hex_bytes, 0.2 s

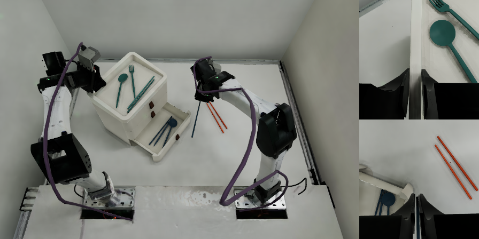R 110 804 577, 1 82 57, 97 14 -22, 3. L -295 697 575, 48 51 71, 83 -1 -56, 16. Camera 964, 2 87 50, 100 -2 0

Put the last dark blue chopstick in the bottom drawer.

78E69F7D588A87E8A6FFF800800800800800800FFF
